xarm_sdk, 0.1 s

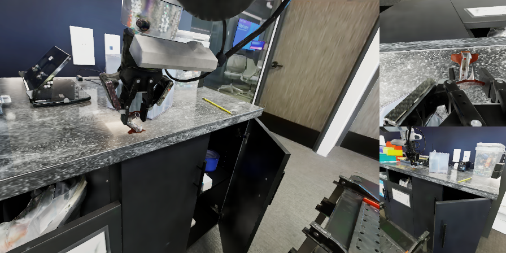R 681 350 57, 22 2 -97, -3 100 2, 38. Camera 337 503 218, 67 -62 -42, -62 -77 14
arm.set_servo_cartesian([681.2, 349.7, 57.1, 178.9, 12.9, -178.5])
arm.set_gripper_position(361)

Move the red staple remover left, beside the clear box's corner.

arm.set_servo_cartesian([696.4, 356.9, 32.9, 179.9, 14.8, -180.2])
arm.set_gripper_position(4)
